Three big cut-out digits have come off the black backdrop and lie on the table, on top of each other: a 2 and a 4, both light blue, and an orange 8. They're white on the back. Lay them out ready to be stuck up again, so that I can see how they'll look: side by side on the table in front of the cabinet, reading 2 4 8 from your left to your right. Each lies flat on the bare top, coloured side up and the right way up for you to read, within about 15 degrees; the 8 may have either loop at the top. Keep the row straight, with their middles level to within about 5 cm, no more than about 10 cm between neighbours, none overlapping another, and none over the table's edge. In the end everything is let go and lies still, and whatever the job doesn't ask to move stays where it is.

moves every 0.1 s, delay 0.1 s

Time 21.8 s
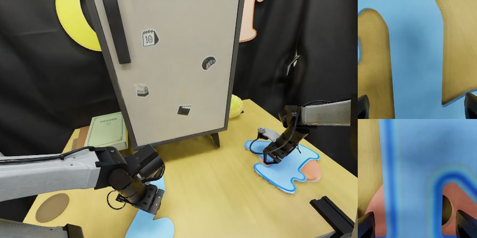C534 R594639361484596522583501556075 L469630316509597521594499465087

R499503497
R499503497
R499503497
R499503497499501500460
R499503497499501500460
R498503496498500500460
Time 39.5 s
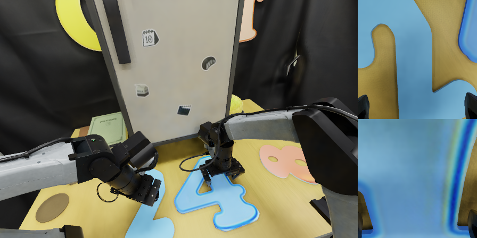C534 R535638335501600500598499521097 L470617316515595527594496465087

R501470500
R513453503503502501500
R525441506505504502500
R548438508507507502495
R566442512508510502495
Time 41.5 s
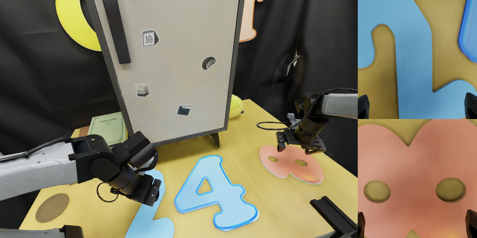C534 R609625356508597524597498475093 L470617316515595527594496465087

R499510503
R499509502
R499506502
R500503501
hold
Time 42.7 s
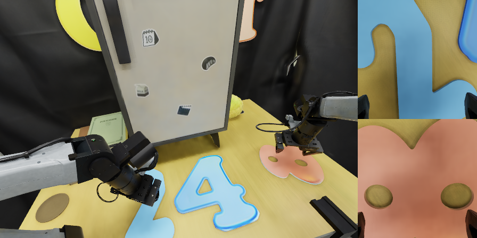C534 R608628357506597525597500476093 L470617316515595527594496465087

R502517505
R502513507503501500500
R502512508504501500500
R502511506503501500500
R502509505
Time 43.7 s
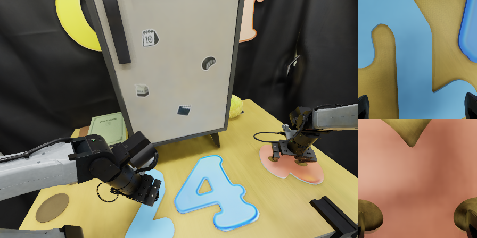C534 R608640358506596526597500476093 L470617316515595527594496465087

R501502503
R501501502
R501501501
hold
hold
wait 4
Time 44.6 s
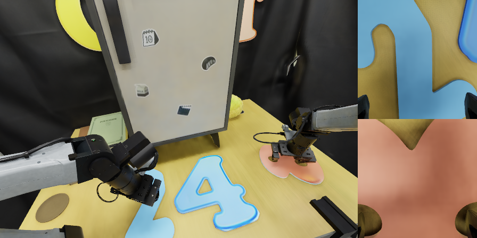C534 R608640359506596527597500476093 L470617316515595527594496465087

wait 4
R500500499500500500460
R500500499500500500460
R499500499500500501460
R498501497498500500460
R498502496498499499460
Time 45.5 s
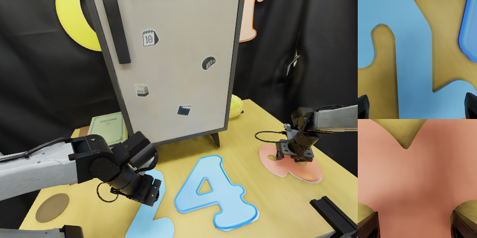C534 R609640360506596529596502474066 L470617316515595527594496465087

R499502496498499499460
R498502496498499499460
R499502496
R499502497
R499501498
R499501498
R499501498
R499501498
R499501498
R499501498
R499501498
R499501498
R499501498
R499501498
R499501498
R499497498
R499493498
R499486498
R499480498
R492478496498509501490
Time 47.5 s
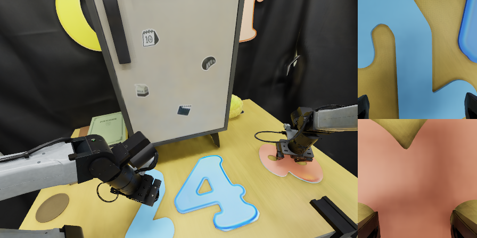C534 R609639359507596528597501474066 L470617316515595527594496465087

R485477494498518502490
R476478492499529503490
R472479490500538502490
R471480489502544501490
R473481487503548500490
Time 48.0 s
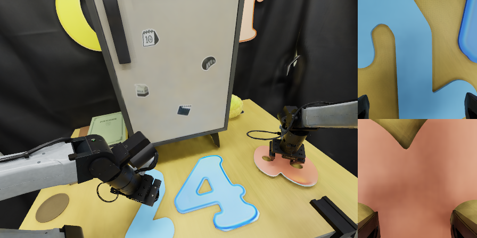C534 R600638355513597519589497454066 L470617316515595527594496465087

R475481486504550500490
R477481486505552499490
R480481486506551499490
R482481488507550499490
R486484493509544499490
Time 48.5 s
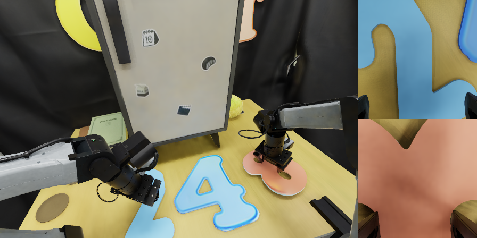C534 R586637348524597506550493414066 L470617316515595527594496465087

R490487498510539499490
R496492505509528499490
R501497508508519500490
R503500510507512500490
R503502510506508501490
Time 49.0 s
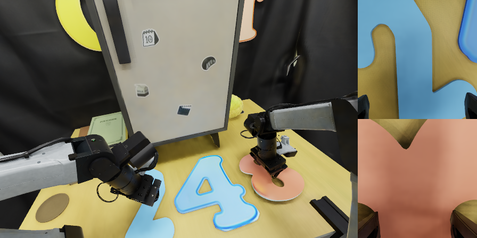C534 R583638345528596502524494403066 L470617316515595527594496465087

R503502510506506501490
R503502510506505501490
R503502509505505501490
R503501508504504501490
R503500506503504501490
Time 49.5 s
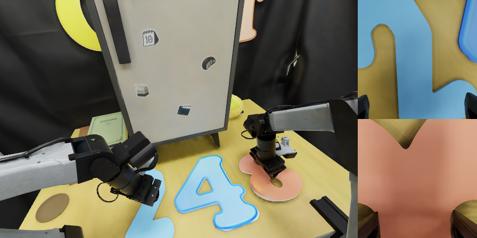C534 R583639346528596504522497402066 L470617316515595527594496465087

R503500506503504501490
R503500506503504501490
R503500506503504501490
R503499505502503501490
R502499504
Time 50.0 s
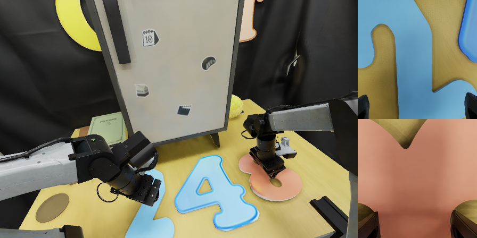C534 R583639347528596504521498402066 L470617316515595527594496465087

R501499503
R501499503
R501499503
R501498502
R500498502
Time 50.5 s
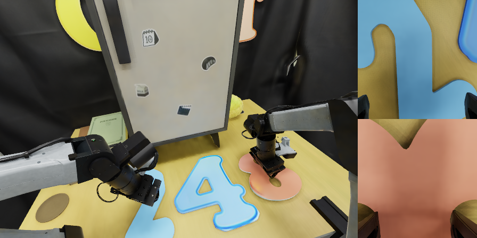C534 R583639347528596505520499402066 L470617316515595527594496465087

R500498501
R499498501
R499498501
R499498500
R499498500
R499498500
R499498500
R499498500501500500528
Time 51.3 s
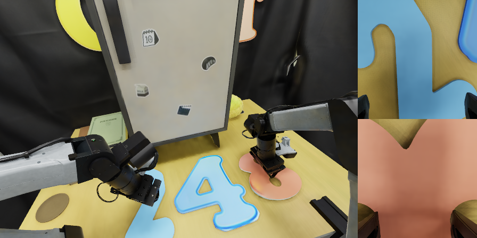C534 R584639347528596505519499402066 L470617316515595527594496465087

R499498500501500500528
R499499500501500500524
hold
hold
hold
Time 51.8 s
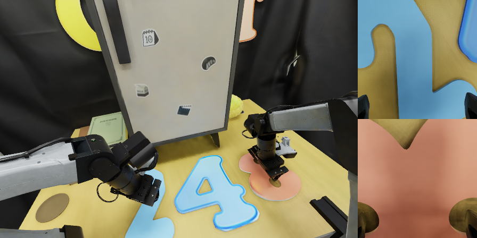C534 R584639347528596505519499402092 L470617316515595527594496465088

R500496500
R500494500
R500489501
R500485501
R500474502
R500465503
R500447501505500500500
R500434499508500501500
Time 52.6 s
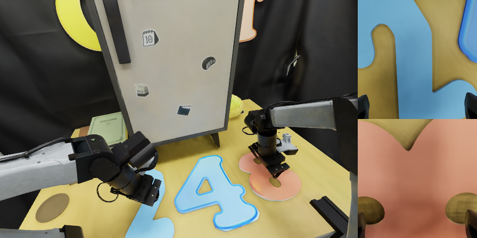C534 R583634348528596505519499402092 L470617316515595527594496465088

R500433495509499501500
R500438494508499501500
R500462493504499500500
R501482494
R501495495
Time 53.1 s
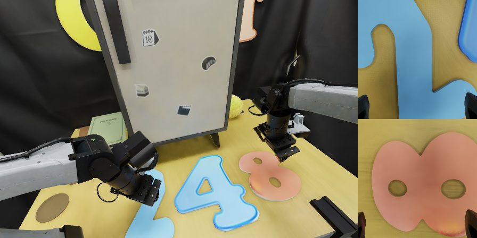C534 R583612348526595516519511402092 L470617316515595527594496465088

R501497498
R500497500
R500497501
R500497501
R500497501
R500497501
R500497501
R500497501
R500497501
R500497501
R500497501
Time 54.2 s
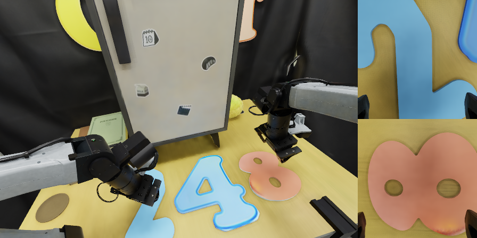C534 R584612347527595514519509402092 L470617316515595527594496465088

hold
hold
hold
hold
hold
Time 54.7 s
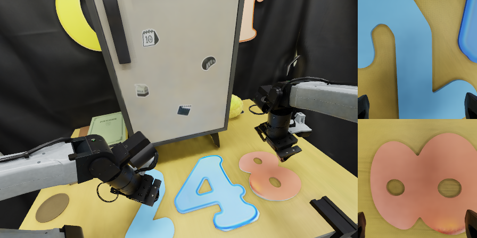C534 R584611348527595515519510402092 L470617316515595527594496465088

hold
hold
hold
hold
hold
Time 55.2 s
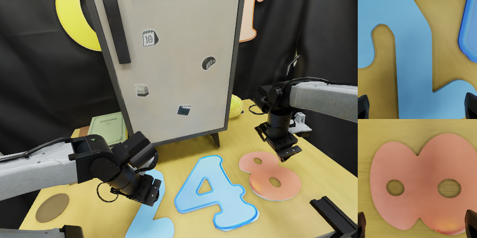C534 R584611348527595515519510402092 L470617316515595527594496465088

hold
hold
hold
hold
hold
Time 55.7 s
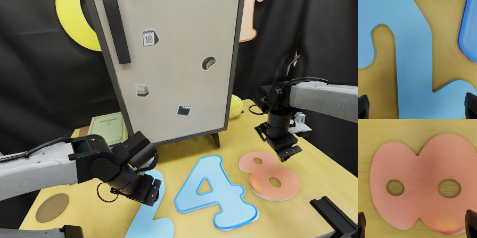C534 R584611348527595515519510402092 L470617316515595527594496465088

done
